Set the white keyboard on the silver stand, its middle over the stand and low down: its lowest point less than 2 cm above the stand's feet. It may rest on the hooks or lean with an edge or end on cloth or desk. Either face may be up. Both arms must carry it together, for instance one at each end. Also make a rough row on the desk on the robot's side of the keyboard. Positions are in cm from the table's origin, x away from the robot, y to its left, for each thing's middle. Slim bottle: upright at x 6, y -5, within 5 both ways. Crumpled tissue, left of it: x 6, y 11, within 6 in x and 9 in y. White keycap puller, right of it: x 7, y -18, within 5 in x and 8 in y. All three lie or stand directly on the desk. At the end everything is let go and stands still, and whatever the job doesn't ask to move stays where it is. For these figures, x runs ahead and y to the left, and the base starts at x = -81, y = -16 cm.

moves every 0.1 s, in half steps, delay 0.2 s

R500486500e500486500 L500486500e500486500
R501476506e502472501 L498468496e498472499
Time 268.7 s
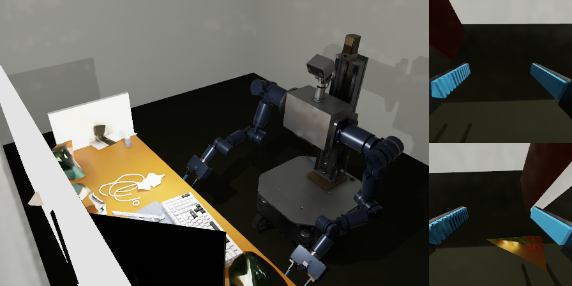C534 R454855662442568455442504581092e550813743 L585865502440566454441502581092e691815575 E500526

R501470506e502464501 L498460496e497464498
R500468503e502464501 L500462497e500464497
R500466503e500464500 L500462497e500464497
R500468503e503464500 L500462497e498464499
R500468503e503464500 L500462497e498464499
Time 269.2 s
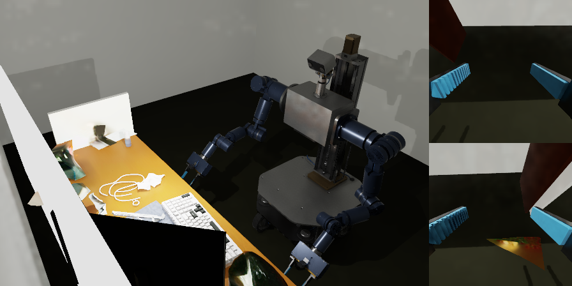C534 R453847662442568455442504582092e550806743 L585858502440566454441502581092e691809575 E500526

R499466504e502464501 L500462497e498464499
R499468504e502464501 L500462500e498464499
R500468503e502464501 L500462500e500464497
R500468503e502464501 L500462497e500464497
R502468504e502464501 L500462497e498464499
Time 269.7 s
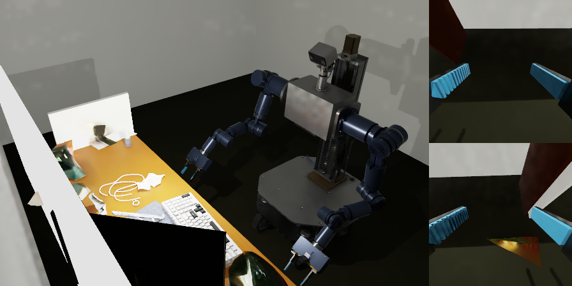C534 R453838662442568455442504582092e550797743 L585849502440565455441501581092e691800575 E500526

R502468504e502464501 L500462497e498464499
R500468503e500464500 L500462497e498464499
R500466503e501464498 L498462499e498464499
R499466504e501464498 L498462499e498464499
R500468503e502464501 L500464497e498464499
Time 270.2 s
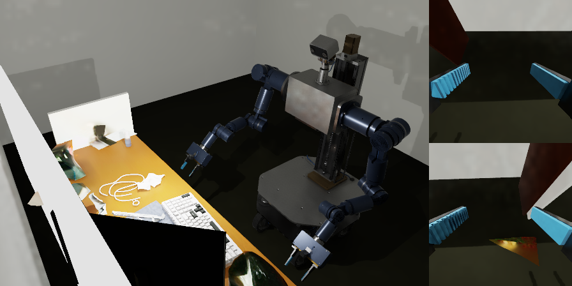C534 R453830662442568455442504582092e550789743 L585840502440565455441502581092e691791575 E500526

R500468503e500464500 L500464497e500464497
R500468503e502464501 L500462497e500464497
R500468503e502464501 L500462497e498464499
R500468503e502464501 L500462497e498464499
R499468504e502466501 L498462499e498464499
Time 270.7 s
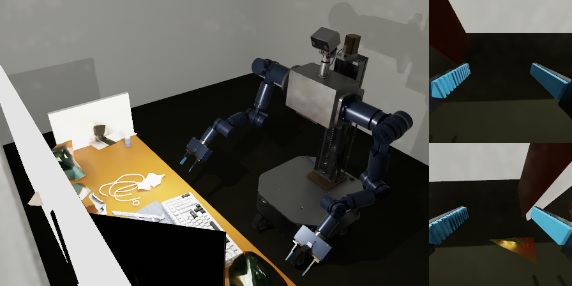C534 R453821662442568455442504582092e550780743 L585831502440566455441502581092e691783575 E500526

R502468504e503466500 L498462499e498464499
R500466503e502464501 L500462497e498464499
R500466503e500464500 L500462497e500464497
R500466503e500464500 L500462497e500464497
R502466501e500464500 L500462497e498464499
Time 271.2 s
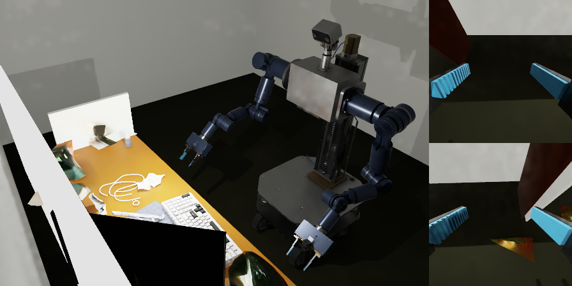C534 R453812662442568455442504582092e550771743 L585823502440566455441502581092e691774575 E500526

R499466502e500464500 L500462497e498464499
R499466502e500464500 L500462497e498464499
R500466503e500464500 L500462497e498464499
R500466503e502464501 L498462499e498464499
R502466501e501464498 L498462499e498464499
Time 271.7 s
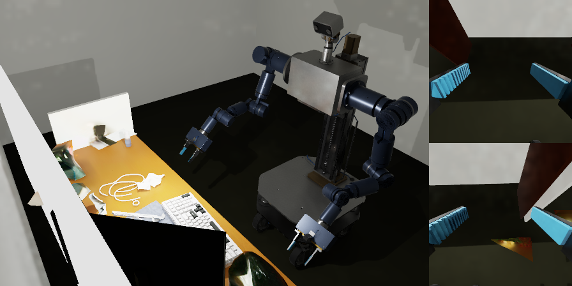C534 R453803662442568455442504582092e550762743 L585814502440566455441502581092e691765575 E500526

R502466501e501464498 L500462497e500464497
R499466502e500464500 L501462498e501464498
R499466502e500464500 L501462498e500464500
R500466503e502464501 L500462497e498464499
R500466503e502464501 L500462497e498464499
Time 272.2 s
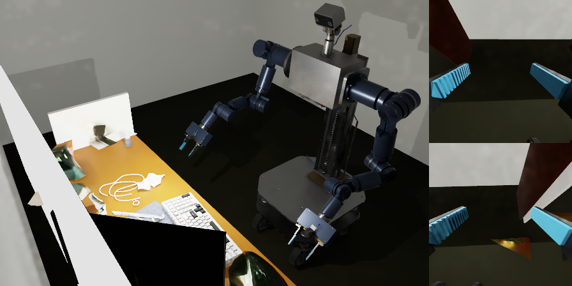C534 R453795662442568455442504582092e550754743 L585805502440565455441502581092e691756575 E500526

R500466503e500464500 L500462497e498464499
R502466501e502464501 L498462499e498464499
R502466501e500464500 L498464499e500464497
R499466502e500464500 L500462497e500464497
R499476502e500474500 L500472497e498472499
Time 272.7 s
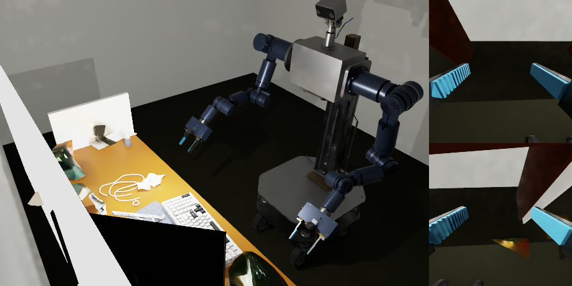C534 R453786662442568455442504582092e550746743 L585796502440565455441501581092e691748575 E500526

R500490503e502488501 L500486497e498486499
Re503494500 L500496497e498494499
Re503494500 Le498494499
Re502494501 Le498494499
Re502494501 Le500494500
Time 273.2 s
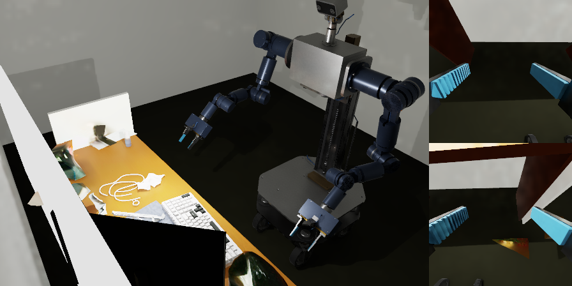C534 R453783662442568455442504582092e550742742 L585793502440566454441502581092e691745573 E500526

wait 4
R512494501499508494500 L495492511499508494460
R522488501497516488500 L489486522499518492460
R534484500497526480500e500498480 L482478531497528488460
R544480500496532475500e504496468 L477472538496534482460
R548476503496532475500 L476470540497536480460
R550476502494536474500 L475468544497538480475
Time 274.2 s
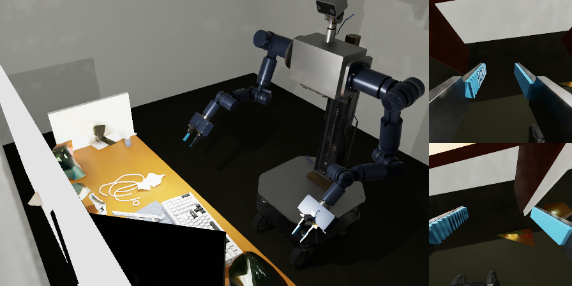C534 R461780662445575464459513590092e552742736 L581789509439571465458509590025e692743564 E500526

R550476499496536475500 L475468544495540479495
R550476499494534474500 L475468544495540479500
R550476499494534474500 L474466543497538480500
R552476500494536474500 L474466543497538480500
R552476500494536474500 L475466541495538479500
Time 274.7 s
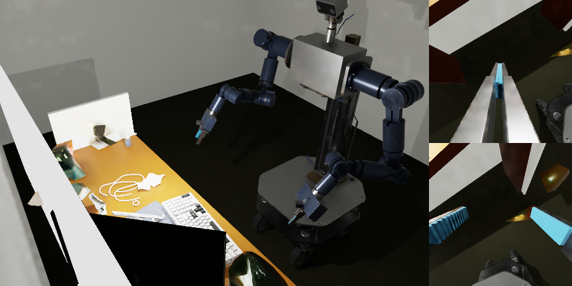C534 R474775663455586477496524597091e555739722 L575781521444581484496516599000e684735545 E500526

R550476499494536474500 L475466541494538481500
R550474499494534474500 L474466543496538482500
R550474499496534472500e486480465 L474466543497538480500
R550476499496536472500e483480473 L473464544495538479500
R550476499494534474500 L473464544495540479500
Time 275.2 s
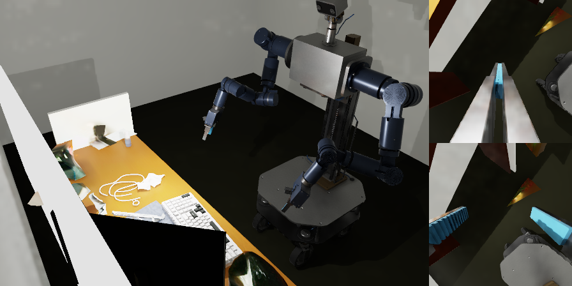C534 R488769664472595485536525590091e556734708 L569773533457590499534517592000e667725533 E500526

R552476501494534474500 L473464544497540480500
R552476501494536474500 L473464544497538480500
R550474499494536474500e492484477 L475466544497538480500
R551474498494534474500e490486483 L475464544496538482500
R549476501494532474500 L475464544496536482500
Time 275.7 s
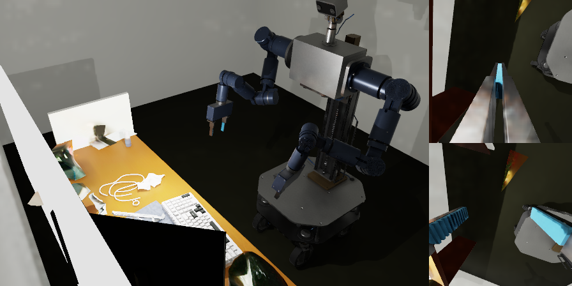C534 R501763664492599487569515570091e555729700 L562765544477597508568510572000e646711531 E500526

R548476498494534474500 L474466543497536480500
R538482498497528480500 L480472535496530485500
R530486500496520485500e497496498 L483476527498522489500
R517492500499510492500e494502505 L492488514499510494500
R502496501 L496494505e493502510
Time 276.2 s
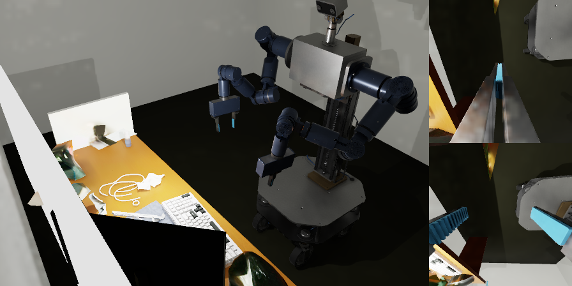C534 R512758664509598482588501548091e554726696 L557759554495599509587500549000e629698537 E500526

hold
hold
hold
hold
E390626
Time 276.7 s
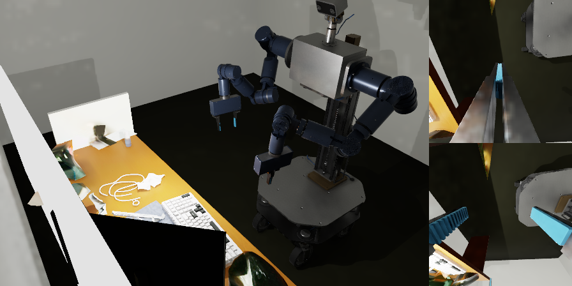C534 R513757665509598482588500547091e554726696 L556758555495599509588500548000e626697539 E496531

E390626
E433584
E483524
hold
hold
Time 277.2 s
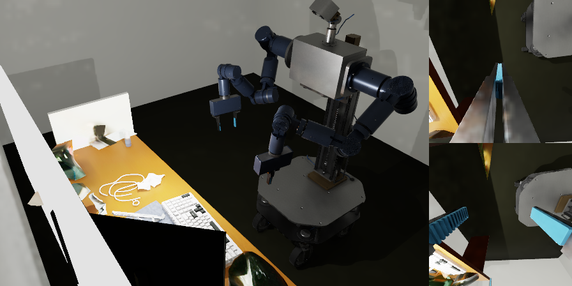C534 R513757665509598482588500547091e554726696 L556758555495599509588500548000e626697538 E478551

B504501501
B509503502
B514504502
B517506502
B519507502
B520508502
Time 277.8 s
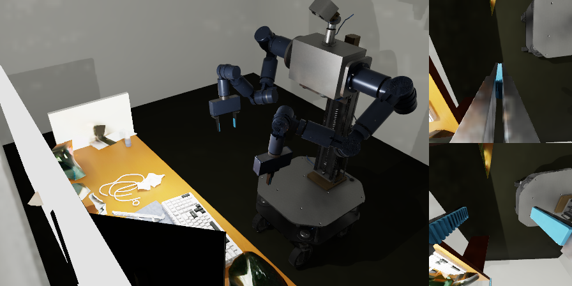C534 R511757663509598482588500547091e552726694 L555758553495599509588500548000e625697537 E478551

B520508502
B520508502
B520508502
B519508503
B519508503
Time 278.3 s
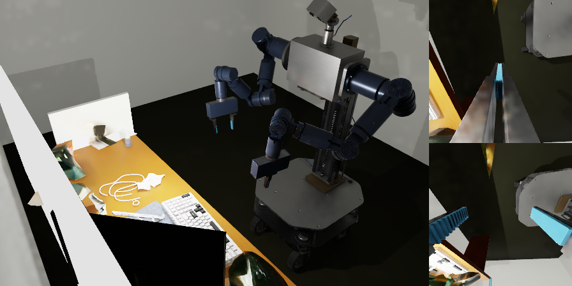C534 R508757657509598482588500547091e549726689 L552758548495599509588500548000e622697532 E478551

B519508502
B520507502
B520507502
B520507502
B520508502
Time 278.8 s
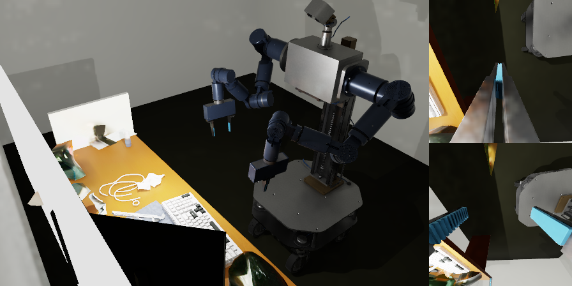C534 R504757652509598482588500548091e545726683 L549758542495599509587500549000e619697527 E478551

B519508502
B519508502
B519508502
B520508502
B520508503
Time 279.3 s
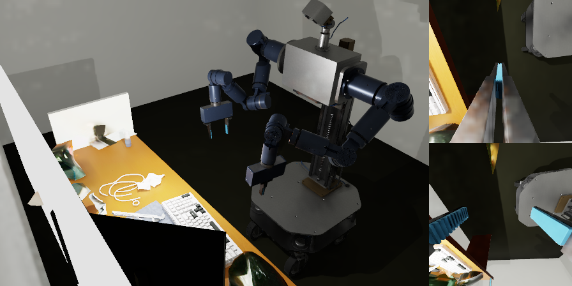C534 R501757646509598482588500548091e541726678 L546758537495599509587500549000e616697521 E478551

B520508503
B520508502
B520507502
B519507502
B519507502
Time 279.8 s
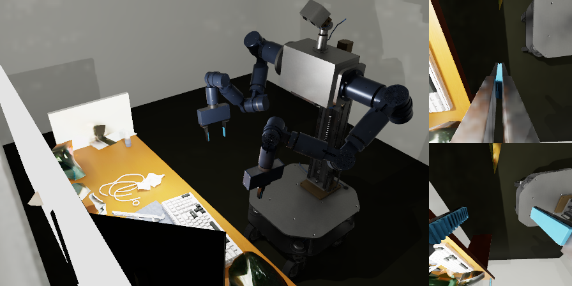C534 R497757640510598482587500549091e538726672 L543758531495599509587500550000e613697516 E478551

B519508502
B520508502
B520508502
B520508502
B520508503
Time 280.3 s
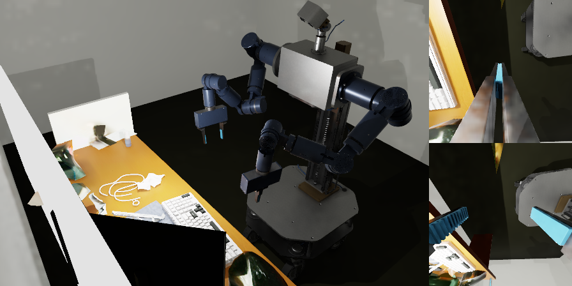C534 R494757634510598482587500549091e534726667 L540758525495599509587500550000e611697511 E478551

B520508502
B520508502
B520508502
B519507502
B519507503
